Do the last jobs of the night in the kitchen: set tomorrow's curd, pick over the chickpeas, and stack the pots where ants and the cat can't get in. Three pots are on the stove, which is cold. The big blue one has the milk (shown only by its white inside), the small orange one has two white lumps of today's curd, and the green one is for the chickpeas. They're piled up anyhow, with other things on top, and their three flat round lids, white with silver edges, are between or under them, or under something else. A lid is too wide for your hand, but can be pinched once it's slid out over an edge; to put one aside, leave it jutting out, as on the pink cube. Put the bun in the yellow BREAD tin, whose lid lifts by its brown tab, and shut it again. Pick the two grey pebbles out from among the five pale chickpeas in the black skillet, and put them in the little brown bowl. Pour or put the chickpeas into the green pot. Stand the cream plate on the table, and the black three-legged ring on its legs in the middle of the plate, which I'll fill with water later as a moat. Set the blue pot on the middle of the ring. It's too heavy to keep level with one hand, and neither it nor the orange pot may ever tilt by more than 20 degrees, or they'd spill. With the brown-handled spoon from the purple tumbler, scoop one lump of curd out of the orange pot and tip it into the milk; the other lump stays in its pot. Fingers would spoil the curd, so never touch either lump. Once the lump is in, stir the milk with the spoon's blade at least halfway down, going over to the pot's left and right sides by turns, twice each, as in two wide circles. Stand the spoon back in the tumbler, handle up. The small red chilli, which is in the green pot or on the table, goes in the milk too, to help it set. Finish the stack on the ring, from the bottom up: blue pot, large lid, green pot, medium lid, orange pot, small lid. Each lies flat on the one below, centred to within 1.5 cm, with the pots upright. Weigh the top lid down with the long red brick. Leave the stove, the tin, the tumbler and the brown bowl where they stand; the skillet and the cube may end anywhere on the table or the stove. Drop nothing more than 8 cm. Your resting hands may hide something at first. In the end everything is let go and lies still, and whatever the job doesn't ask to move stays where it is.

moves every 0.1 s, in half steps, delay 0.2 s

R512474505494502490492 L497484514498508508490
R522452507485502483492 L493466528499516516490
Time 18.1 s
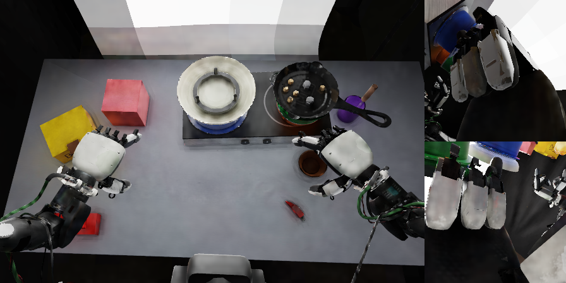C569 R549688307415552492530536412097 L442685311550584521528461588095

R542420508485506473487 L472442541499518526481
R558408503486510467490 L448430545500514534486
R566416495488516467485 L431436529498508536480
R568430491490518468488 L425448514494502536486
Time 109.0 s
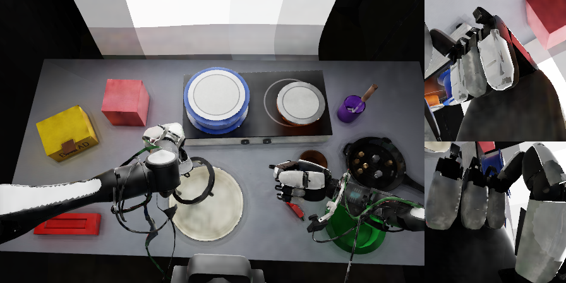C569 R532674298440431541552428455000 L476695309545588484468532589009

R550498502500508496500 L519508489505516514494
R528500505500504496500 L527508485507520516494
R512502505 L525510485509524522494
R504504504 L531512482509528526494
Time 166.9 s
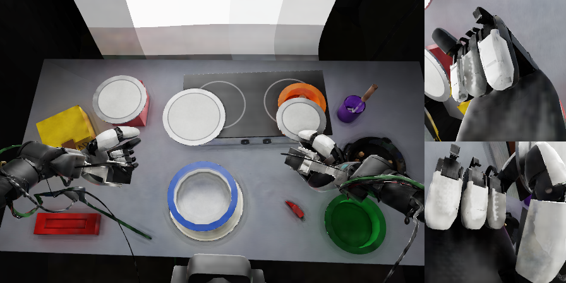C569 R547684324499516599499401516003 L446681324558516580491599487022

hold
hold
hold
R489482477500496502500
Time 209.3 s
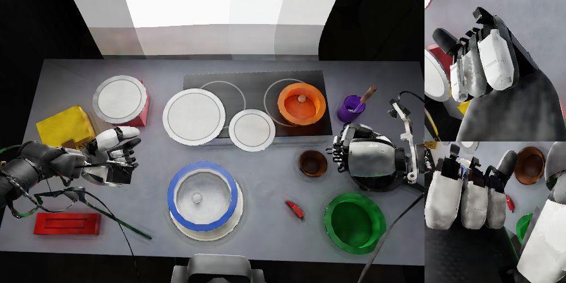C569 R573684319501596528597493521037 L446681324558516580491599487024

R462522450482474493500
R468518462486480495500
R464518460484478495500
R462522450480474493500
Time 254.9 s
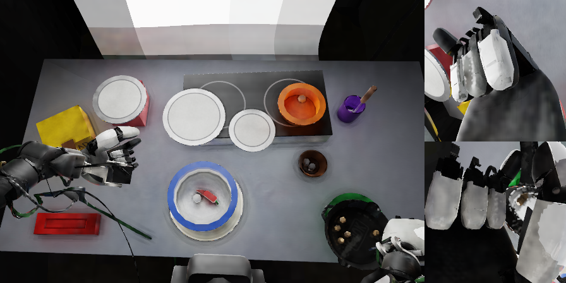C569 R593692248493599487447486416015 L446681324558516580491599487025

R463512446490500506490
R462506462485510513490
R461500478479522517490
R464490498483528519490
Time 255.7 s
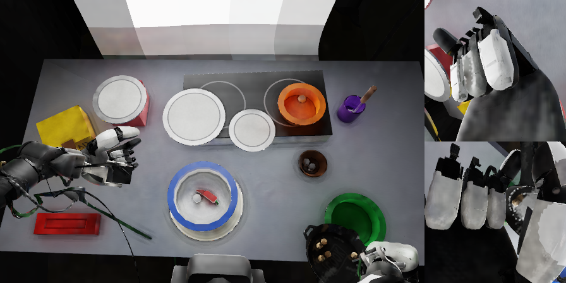C569 R580693236475591468439460431015 L446681324558516580491599487025

R489488519481522527490
R501488522481516527490
R509488522481510527490
R511492521485510527490
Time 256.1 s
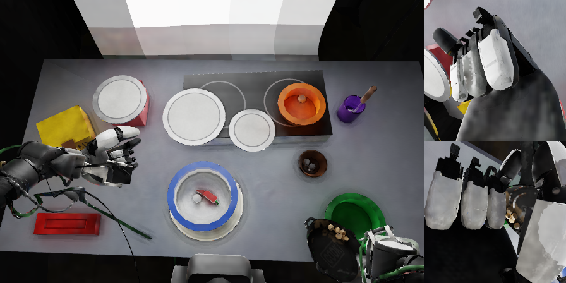C569 R578690238457580457440440447015 L446681324558516580491599487025

R509494522487510525490
R509494520485508521490
R509494518485508519490
R507496518487508521490
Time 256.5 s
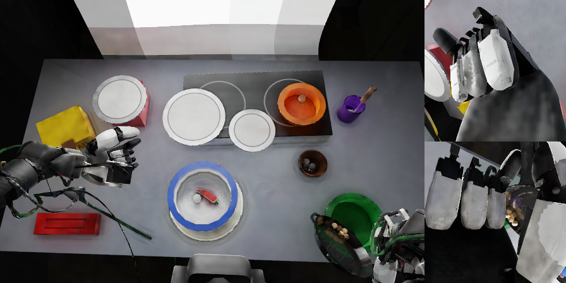C569 R581687241443564448452423458015 L446681324558516580491599487025

R507498516487506521490
R509498518485506519490
R509498518485506519490
R511500517485506519490
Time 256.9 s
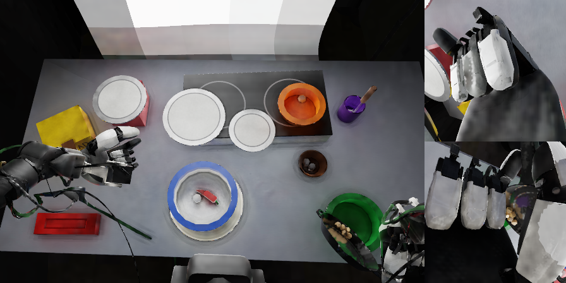C569 R584686243436550442463413467015 L446681324558516580491599487025

R511500515483508519490
R511500517483506519490
R511500517483506519490
R505500512488506511490
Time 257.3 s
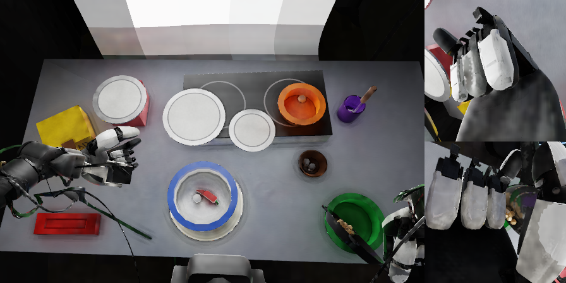C569 R587685246430536438473407476015 L446681324558516580491599487025

R504502510490504508490
R506500508489500513490
R510500510489502513490
R508500510489504513490
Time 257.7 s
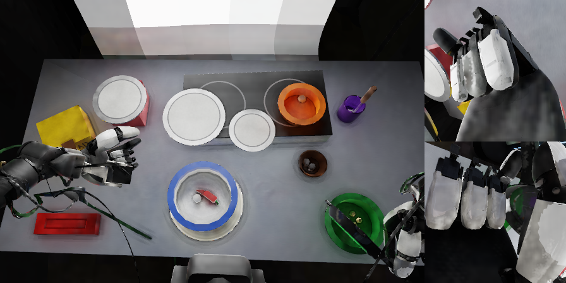C569 R588685248427525437481403483015 L446681324558516580491599487025

R506500510489504513490
R506500510488502511490
R502502504492500506490
hold
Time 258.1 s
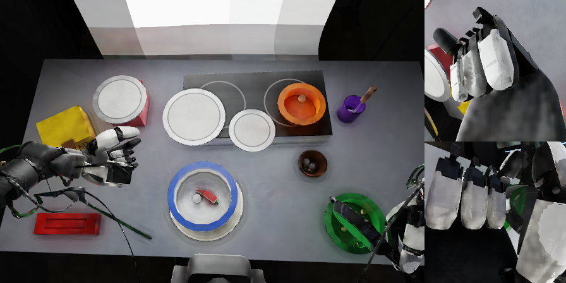C569 R591684250425515436489401490015 L446681324558516580491599487025

hold
hold
hold
hold
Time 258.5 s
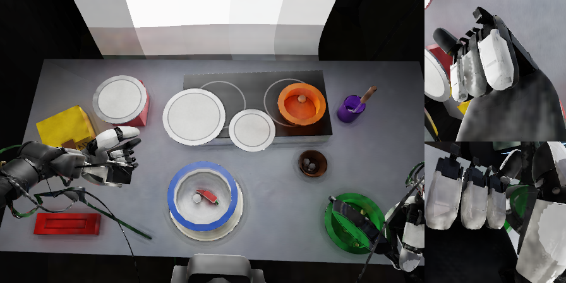C569 R591685250424512436491401493015 L446681324558516580491599487025

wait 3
R492498494508500492490
R485498489515500483490
R477496479521498477490
R475494477527498471490
R477494477529496471490
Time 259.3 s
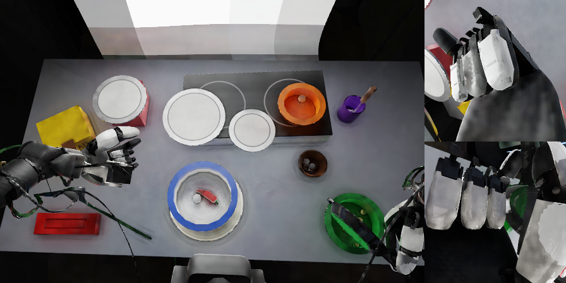C569 R589685249425521438482402488015 L446681324558516580491599487025

R481496477527492473490
R485498481525492475490
R483502483525492475490
R485504483525492475490
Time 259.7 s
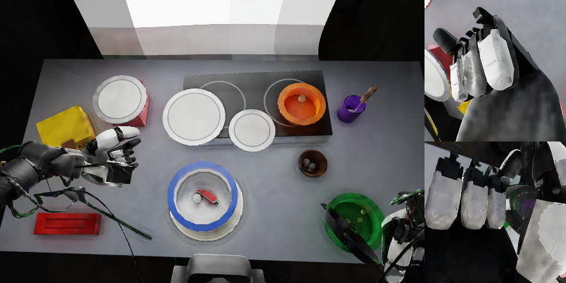C569 R583685244432549445461413471015 L446681324558516580491599487025

R485506483523490475490
R485508485523492475490
R485508485523492475490
R487510487523492473490
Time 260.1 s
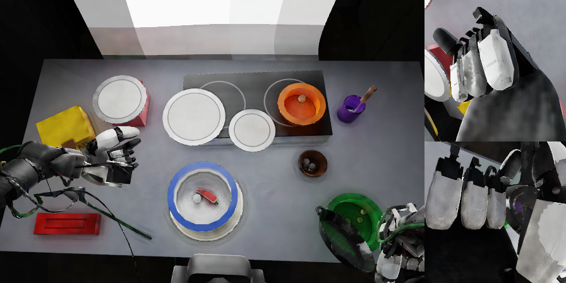C569 R580687242443569455446427458015 L446681324558516580491599487025

R489510488523492471490
R509510516521488473490
R528512541519486475490
R522510537513492483490
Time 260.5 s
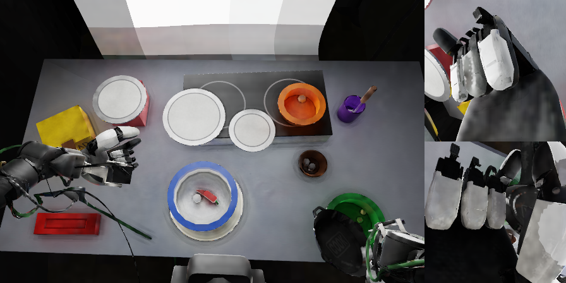C569 R579689241457583466435445448015 L446681324558516580491599487025

R526506539510494490490
R532506550510496494490
R543506564512496491490
R530504549508496494490
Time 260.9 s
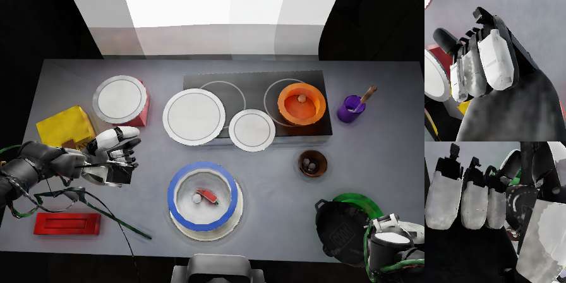C569 R585690249469591472432458440015 L446681324558516580491599487025

R528506547508496494490
R533510554510496494490
R539512562510496492490
R530508547508496494490
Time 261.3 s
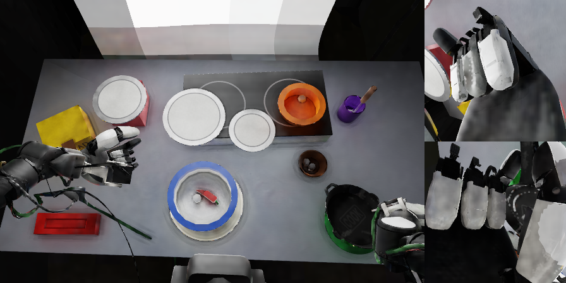C569 R592691259475594476431465436015 L446681324558516580491599487025

R528512545508496494490
R535516552510496492490
R541518562510494492490
R528514545506494494490
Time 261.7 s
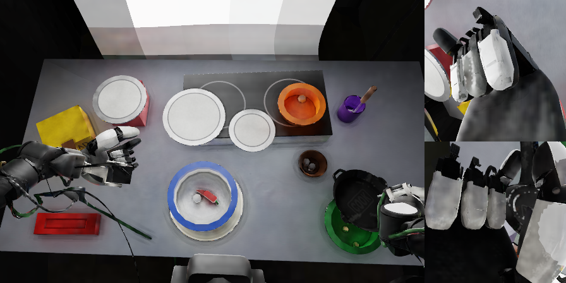C569 R599692267480596481430472434015 L446681324558516580491599487025

R526518545508496496490
R533522552510496494490
R543524560510494490490
R528518543506496494490
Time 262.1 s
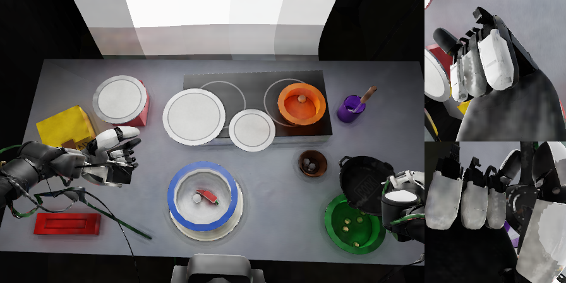C569 R607696278487598487431481431015 L446681324558516580491599487025

R526522543506496494490
R530526551508494494490
R541528560510494492490
R526524543506496494490
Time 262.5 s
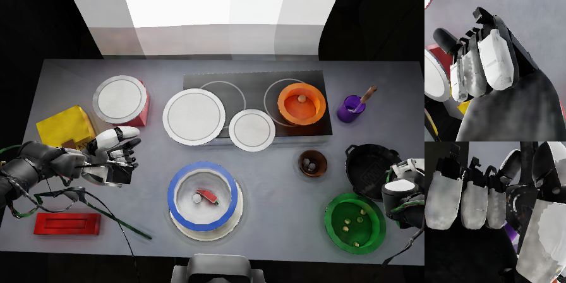C569 R613700288493599491431489428015 L446681324558516580491599487025

R526524541506496494490
R530530549508496494490
R528526543506494494490
R515526529504496496490
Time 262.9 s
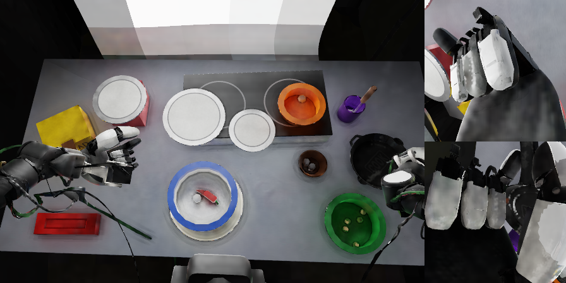C569 R619704295497600496432495427015 L446681324558516580491599487025

R509530520
R505534512
R500538506
R496526502500498500526
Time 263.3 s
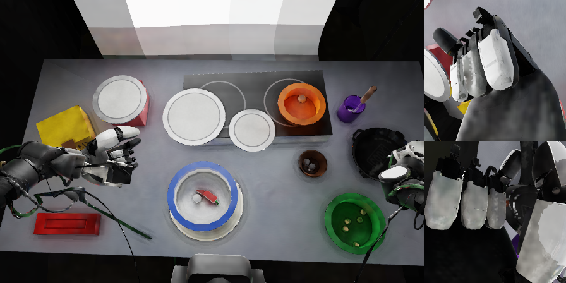C569 R623709300500600498433499426015 L446681324558516580491599487025

R496512500500498500526
R498502502500498500520
R500500502500498500513
R498502502500498500508
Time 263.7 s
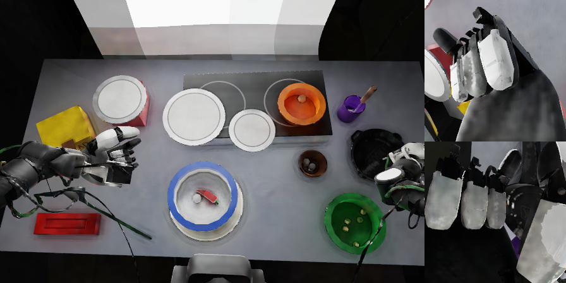C569 R623712301500600498433499425027 L446681324558516580491599487025

R498502500500500500506
R498500500500500502505
R498500500500500502505
R498500500500500500505
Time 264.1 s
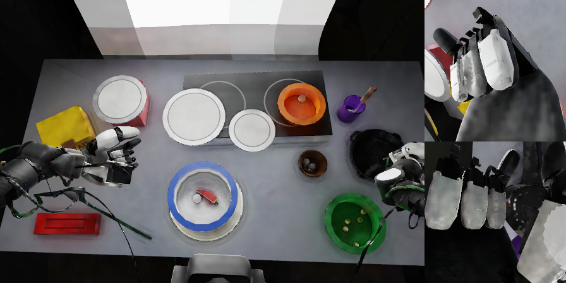C569 R623712301501600499434499425031 L446681324558516580491599487025

R498480500500500500505
R498460500
R500446502
R504442502
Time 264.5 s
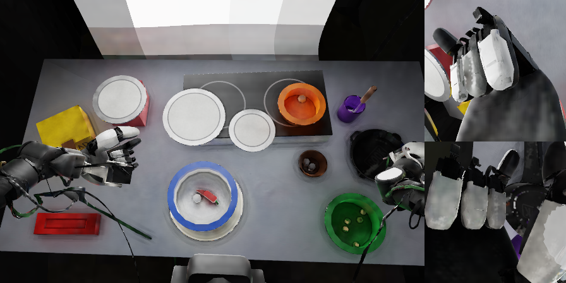C569 R623710301500600498434499425032 L446681324558516580491599487025

R502464502
R502484500
hold
R496502498
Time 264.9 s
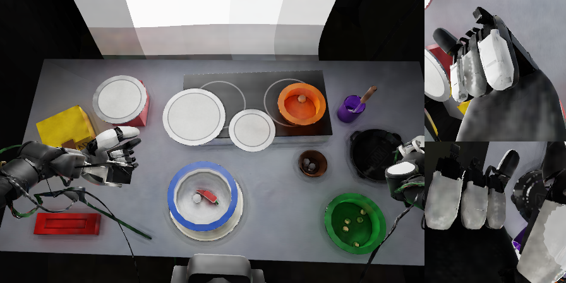C569 R624702302502600499434501425032 L446681324558516580491599487025

R496502498
R496502498
hold
hold
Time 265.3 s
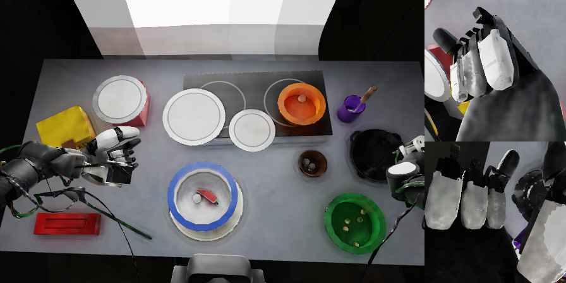C569 R624702301501600499434500425032 L446681324558516580491599487025

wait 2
R477490483498506504505 L514518503500508500500
R456480466494514506505 L526536509500516500500
R458484470496512506505 L524534509498512500500
R460480470498514506507 L527538511498512500500
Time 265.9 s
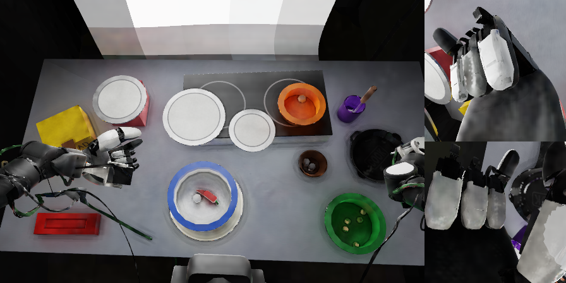C569 R619701298498600496431496427032 L448684324563516576490599488025

R456474462494516506507 L533544510498518500500
R446470459494518508506 L535552514498518500500
R460480470496512506505 L529538511500512498500
R462480470496512506506 L524532509500510498500
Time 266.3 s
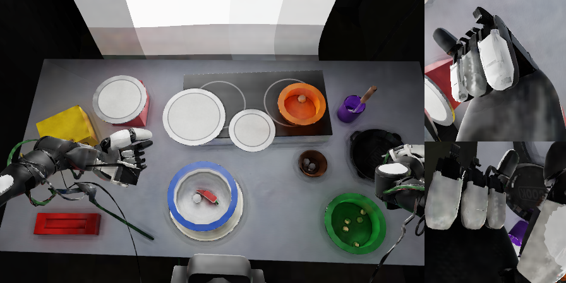C569 R611697292494600494426492434034 L452690325570516570488599489025

R456476464494514506506 L520530509498510500500
R454476464496516506505 L518530509498510500500
R460482470496512506505 L518526505498508500500
R479488481498506504505 L512518503
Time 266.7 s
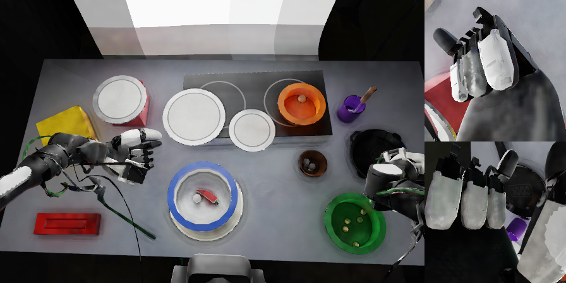C569 R603693286489599491420486441036 L457696327575516564488599490025

R485490485498506502500 L506508502
R485488485498508502500
R483490485498506502500
R485492487498504502500
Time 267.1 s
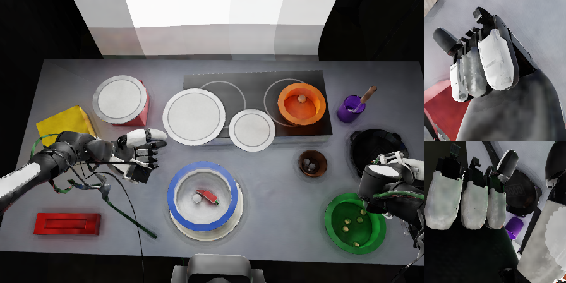C569 R597691282486598490418483446037 L459699328577516562488599489025

R487492489498504502500
R490494490
R492494490498504500500
R490494490
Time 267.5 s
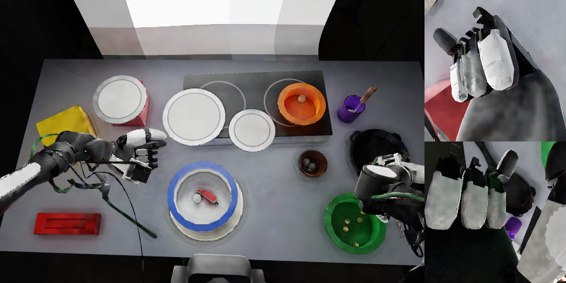C569 R594689279483598490416480449037 L459699328577516562488599489025

R492494492498504502500
R494498496
hold
hold
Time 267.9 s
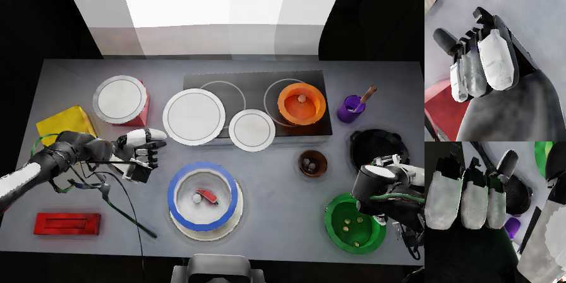C569 R592688278482598489416479451037 L459699328577516562488599489025

hold
L515500511
L531500525
L542498532
L541498528
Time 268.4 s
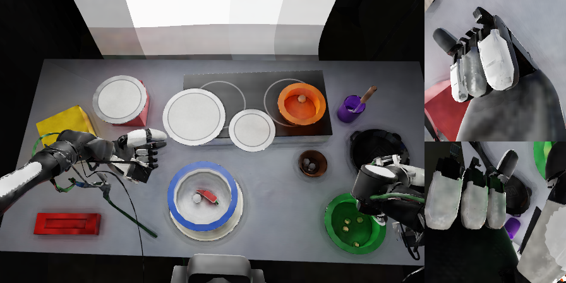C569 R592688278482598489415479451037 L460699330577517562487598489025

L531502519
L516502509500502498474
L506500504500502500474
L502500502500500500485
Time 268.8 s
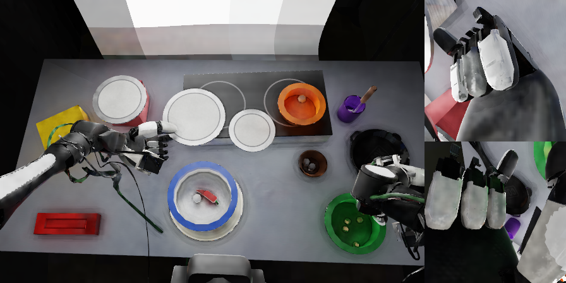C569 R592688278482598489415479451037 L466699333577516562488599489021

hold
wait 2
L500474500
L500448500
L498456502
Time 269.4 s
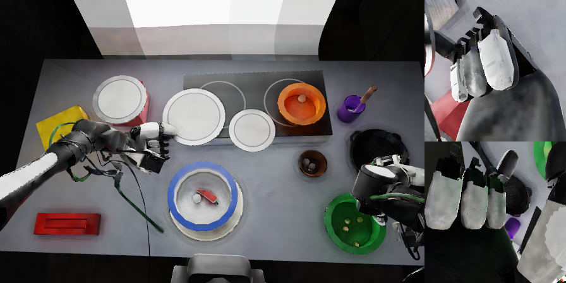C569 R592688278482598489415479451037 L466699334577517561487599489004

L496480502
L496496500
hold
hold
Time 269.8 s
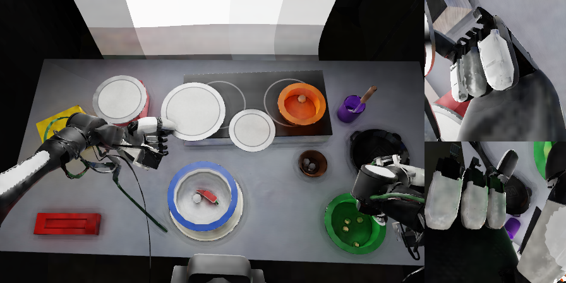C569 R592688278482598489415479451037 L466693334577516561488599490004

hold
L497482474500510500500
L496466450500522500500
L489448428500532500500
L484438419502534498500
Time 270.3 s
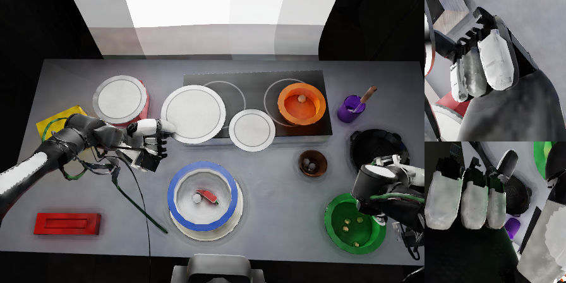C569 R592688278482598489415479451037 L466691329582517555486599490004

L482450421500532498500
L484468427500530500500
L487480447500522500500
L491494444498522498500
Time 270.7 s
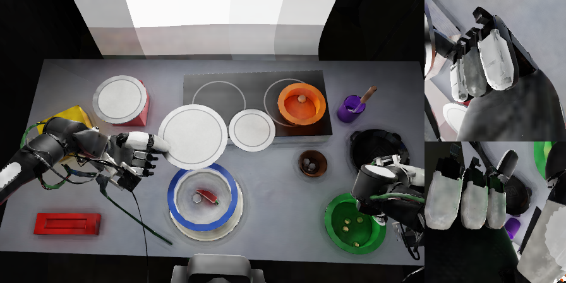C569 R592688278482598489415479451037 L464682315592516535485599494004

L493506436500526498500
L493512444498522500500
L493518444498522500500
L493526440500526500500
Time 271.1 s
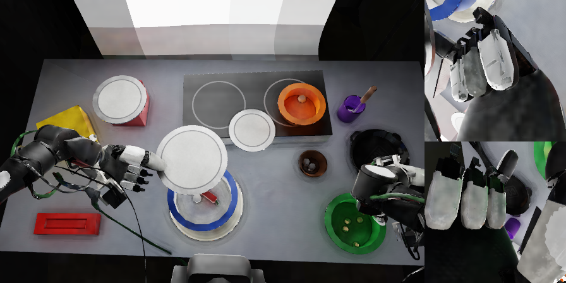C569 R592688278482598489415479451037 L462682302598516515484599497004

L494522452498518500500
L496522466498512500500
L497526474500510500500
L499534482
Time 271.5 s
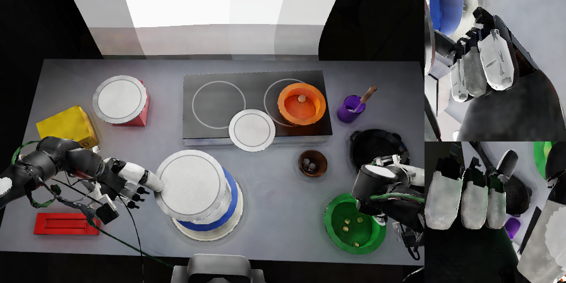C569 R592688278482598489415479451037 L461686293599516501484599500004

L504538490
L506524498498500498528
L504510502498500498528
L500502504500500500520
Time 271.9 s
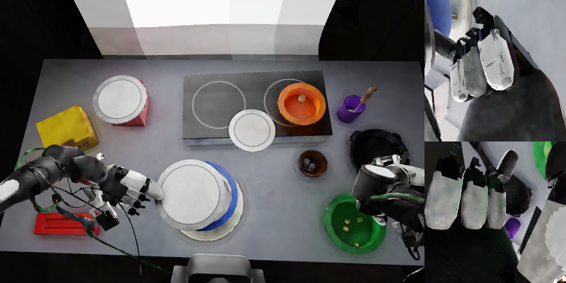C569 R592688278482598489415479451037 L461692289599516497484599500006

L498502502500500500513
L500502500500500500508
L500502502500500500506
L500500500500500500505
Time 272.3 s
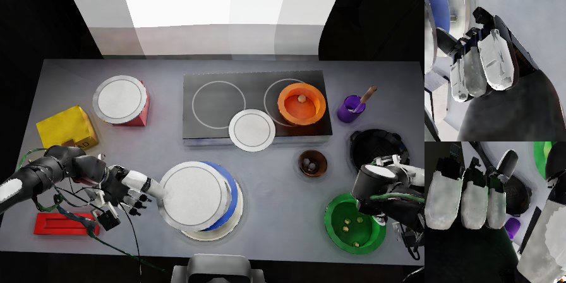C569 R592688278482598489415479451037 L461692290599515498485599500021

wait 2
L480502501
L458504502
L444504505
L442500509
